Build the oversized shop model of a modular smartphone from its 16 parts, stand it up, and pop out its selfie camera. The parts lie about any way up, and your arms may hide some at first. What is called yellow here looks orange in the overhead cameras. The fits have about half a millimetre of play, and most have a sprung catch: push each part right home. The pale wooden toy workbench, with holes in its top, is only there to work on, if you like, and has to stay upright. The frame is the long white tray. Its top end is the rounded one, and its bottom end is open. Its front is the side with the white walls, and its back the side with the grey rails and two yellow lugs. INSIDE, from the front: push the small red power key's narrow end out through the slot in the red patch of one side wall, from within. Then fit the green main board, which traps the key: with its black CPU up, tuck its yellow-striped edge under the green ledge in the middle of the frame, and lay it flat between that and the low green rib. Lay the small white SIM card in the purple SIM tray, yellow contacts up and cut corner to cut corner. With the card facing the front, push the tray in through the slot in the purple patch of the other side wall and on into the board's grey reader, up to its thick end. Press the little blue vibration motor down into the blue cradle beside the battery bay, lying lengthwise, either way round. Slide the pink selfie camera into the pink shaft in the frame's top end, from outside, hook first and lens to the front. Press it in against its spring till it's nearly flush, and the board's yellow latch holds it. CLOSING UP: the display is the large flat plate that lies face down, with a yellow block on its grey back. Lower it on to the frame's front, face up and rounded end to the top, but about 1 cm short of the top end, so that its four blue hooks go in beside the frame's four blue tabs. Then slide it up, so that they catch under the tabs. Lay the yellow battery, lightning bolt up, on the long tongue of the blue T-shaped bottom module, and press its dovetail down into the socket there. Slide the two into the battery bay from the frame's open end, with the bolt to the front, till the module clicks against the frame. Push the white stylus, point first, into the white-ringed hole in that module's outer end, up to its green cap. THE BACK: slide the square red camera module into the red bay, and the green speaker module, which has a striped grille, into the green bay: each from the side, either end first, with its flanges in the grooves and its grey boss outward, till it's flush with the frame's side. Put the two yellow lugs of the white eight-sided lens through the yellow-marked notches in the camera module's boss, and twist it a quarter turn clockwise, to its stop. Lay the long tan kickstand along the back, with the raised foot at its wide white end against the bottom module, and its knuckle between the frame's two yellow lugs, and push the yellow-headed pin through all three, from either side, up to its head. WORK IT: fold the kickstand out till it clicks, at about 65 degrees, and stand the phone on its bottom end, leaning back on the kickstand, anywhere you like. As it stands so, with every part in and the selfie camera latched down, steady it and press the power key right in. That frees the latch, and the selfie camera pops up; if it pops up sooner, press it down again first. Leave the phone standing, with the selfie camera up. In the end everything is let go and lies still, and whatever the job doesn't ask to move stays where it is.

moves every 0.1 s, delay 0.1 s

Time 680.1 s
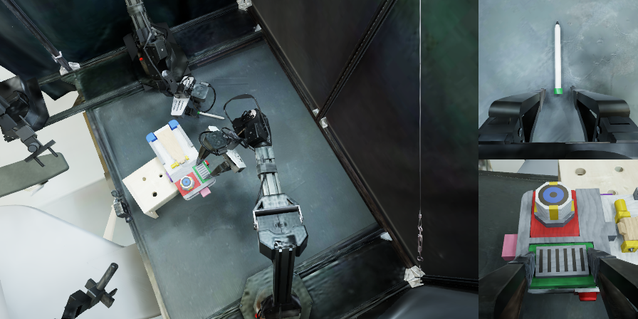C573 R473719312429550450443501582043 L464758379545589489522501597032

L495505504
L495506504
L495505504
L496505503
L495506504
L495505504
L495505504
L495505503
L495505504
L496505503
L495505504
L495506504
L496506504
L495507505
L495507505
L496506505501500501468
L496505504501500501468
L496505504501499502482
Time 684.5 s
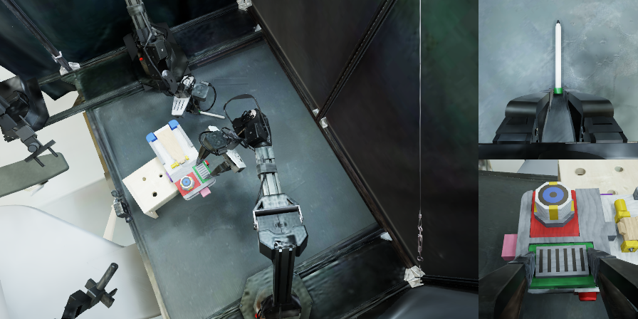C573 R473719312429550450443501582043 L464758380545589489521501598011

L497478502500500500490
L499467499
L487459497497505498490
L476455496496509497490
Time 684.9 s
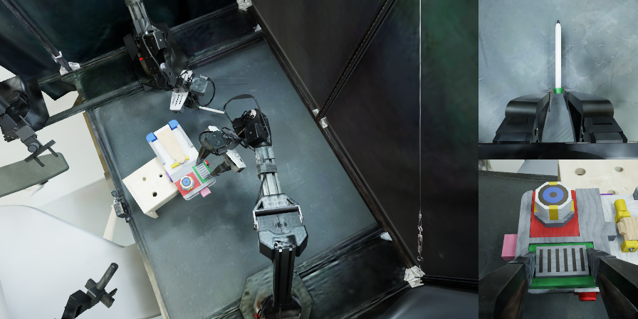C573 R473719312429550450443501582043 L464750382546588490522500598011

L463458494496515496490
L457461494496518496490
L454465493497521498490
L453468492498522499490
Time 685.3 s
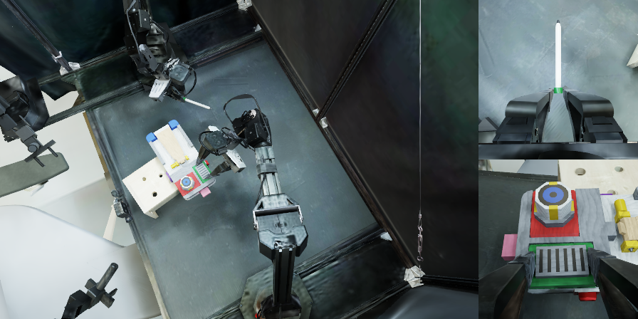C573 R473719312429550450443501582043 L452735381547585477539503592011

L460477492499519500490
L466483491500516501490
L470487491501513501490
L471488491500513501490
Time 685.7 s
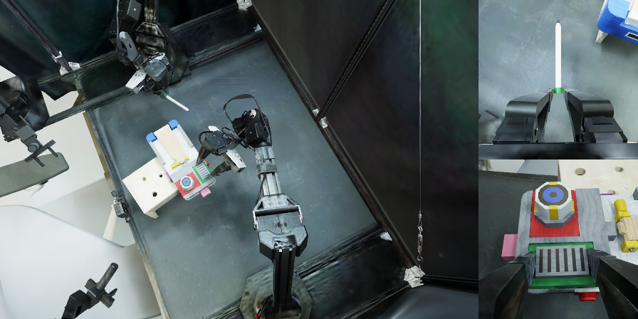C573 R473719312429550450443501582043 L439728378542585467558503582011

L465489489501515501490
L460490486502517501490
L464492487503515500490
L468495488503513500490
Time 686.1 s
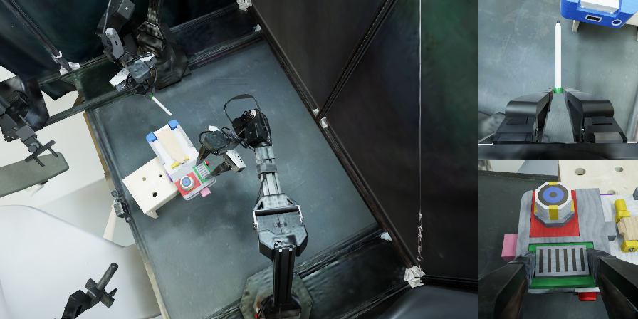C573 R473719312429550450443501582043 L428724375535585461571503571011

L472497488503510500490
L474498489503509500490
L477499491502508500490
L481498492501506501490
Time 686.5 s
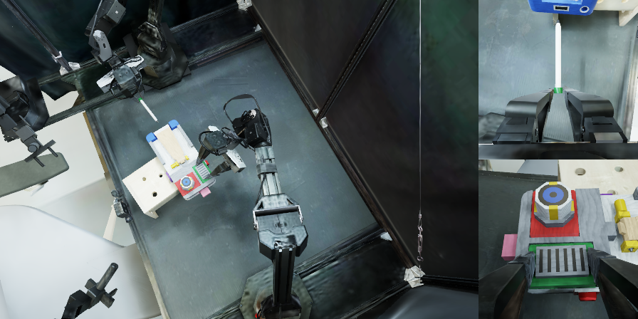C573 R473719312429550450443501582043 L420723372531586460578501563011

L485500491501505501490
L489501490501504500490
L491502490
L492502490
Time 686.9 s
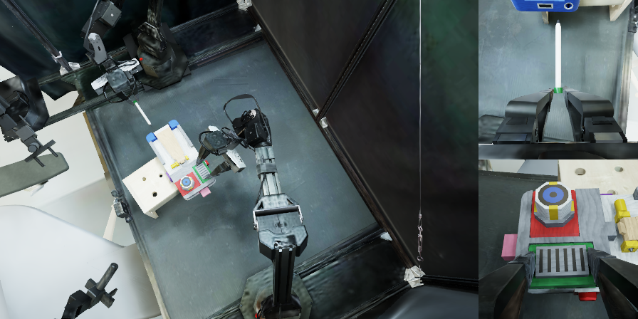C573 R473719312429550450443501582043 L417723369529587460581500559011

L494502490
L496501490
L497500493
L497499495
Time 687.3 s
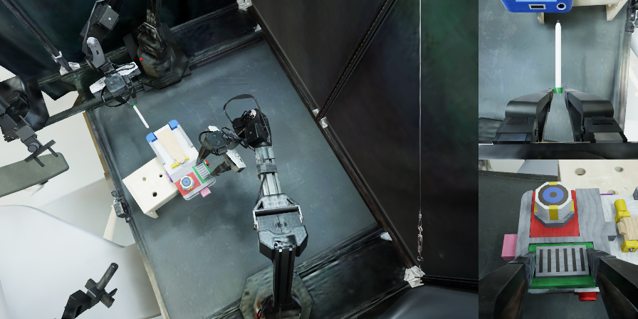C573 R473719312429550450443501582043 L416724367528587460581500558011

L497499496
L497499496
L497499496
L497499497
L497499497
L497499498
L497499498
L497500498
L498500498
L498499498
L498500498
L498499498
L498500499
L498499499
L498499498
L498499499
L497500498
L499500497
L500500496
L501500493
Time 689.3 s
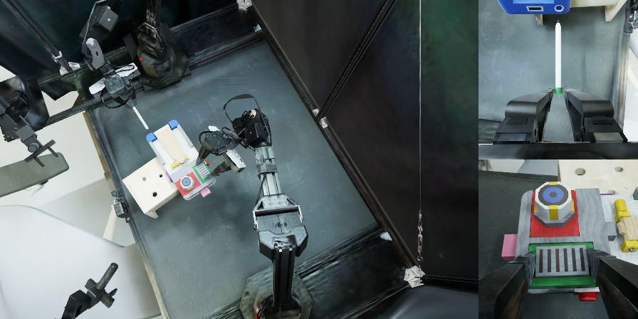C573 R473719312429550450443501582043 L416724366528587460581500558011

L502501492
L503501491
L503501491
L502499491
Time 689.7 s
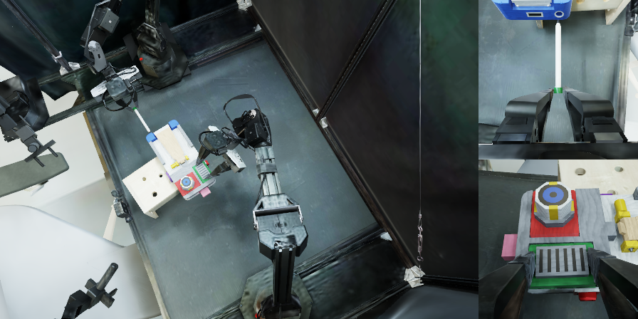C573 R473719312429550450443501582043 L417725364529587460581500558011

L501499492
L500500493
L500500494
L500500494
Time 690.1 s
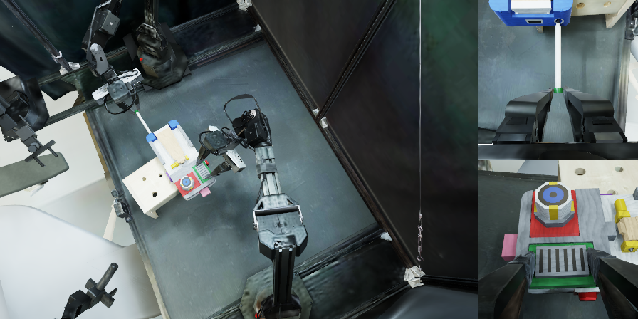C573 R473719312429550450443501582043 L419725362529587460581500558011

L501499493
L501500494
L500500494
L499500496
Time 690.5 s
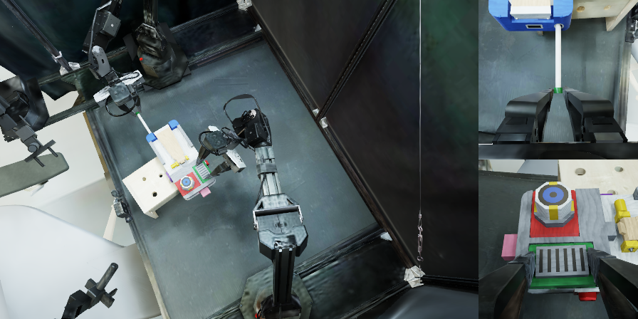C573 R473719312429550450443501582043 L420725360529587460581500558011

L499499497
L498499498
L498499498
L497499498
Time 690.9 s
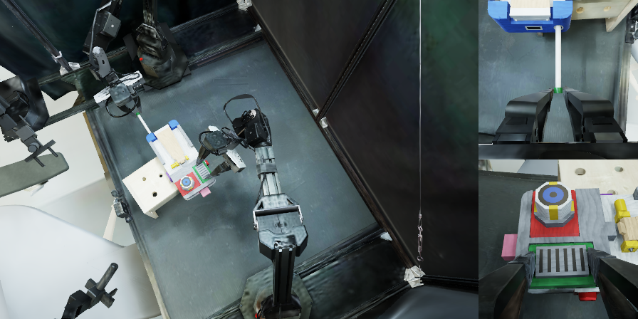C573 R473719312429550450443501582043 L420725360529587460582500558011

L498499498
L498500498
L498499499
L498499498
L498499499
L498500499
L497499498
L498499498
L498499499
L498500499
L499499496
L500499494
L503499490
L505499487
L507499485
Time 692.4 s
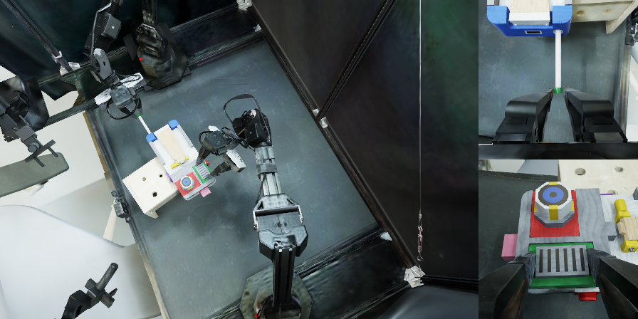C573 R473719312429550450443501582043 L421725358529587460582500558011

L506500486
L505500488
L504500490
L502500491
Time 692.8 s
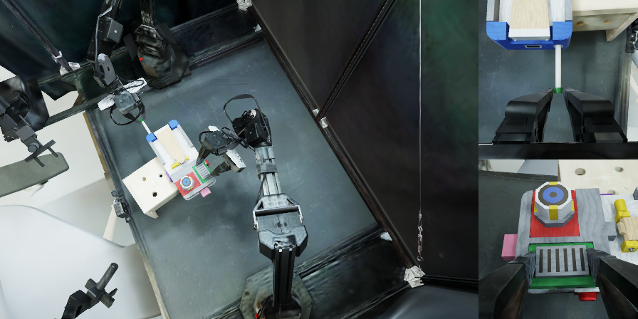C573 R473719312429550450443501582043 L424725354529587460582500558011

L502499491
L502499492
L501500493
L501499493
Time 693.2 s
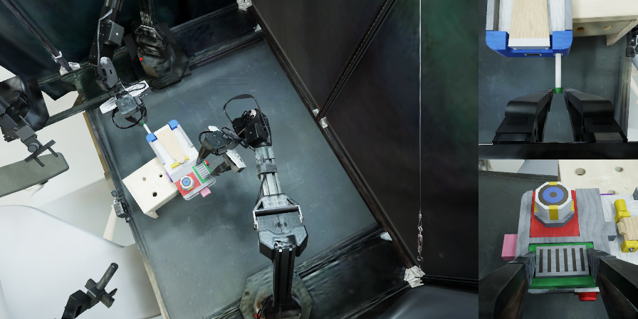C573 R473719312429550450443501582043 L426725351529587460582500558011

L499499495
L499500497
L498500498
L498499498
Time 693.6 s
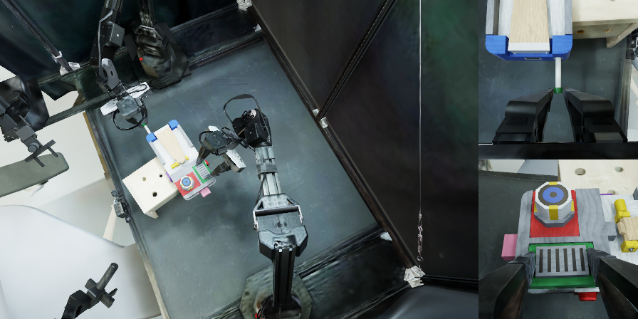C573 R473719312429550450443501582043 L426725350529587460581500558011

L498500499
L498500499
L498499498
L498500499
L498500499
L498500499
L498500499
L497499498
L498500499
L498500499
L499500497
L500499495
L503500492
L504499489
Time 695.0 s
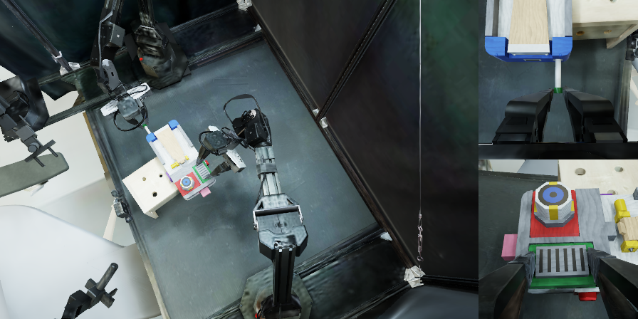C573 R473719312429550450443501582043 L427725349529587460581500558011

L503500492
L502499492
L502499492
L502499491
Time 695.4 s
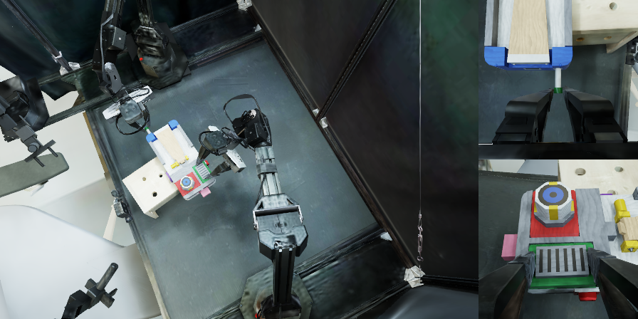C573 R473719312429550450443501582043 L428725347529587460581500558011

L502499492
L502500493
L502499493
L501500494
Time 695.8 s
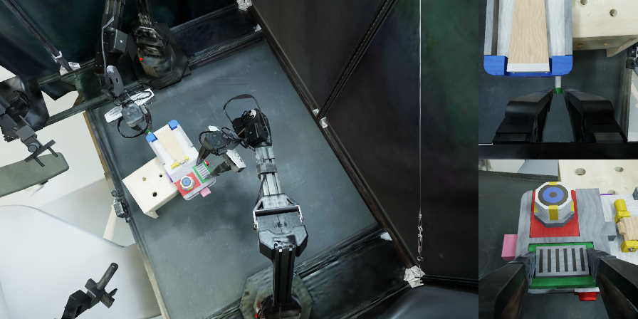C573 R473719312429550450443501582043 L430725345529587460581500558011

L500500495
L499500497
L499500498
L498500498
